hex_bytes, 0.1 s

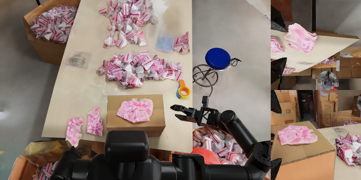R 217 1145 402, -82 47 33, 43 88 -18, 94. L -418 1467 236, -25 36 90, -6 -93 35, 60. Camera 1547, 1 90 43, 100 -1 0

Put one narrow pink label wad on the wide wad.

8008008008008008000097FF7F27FC7F580F7D75D1
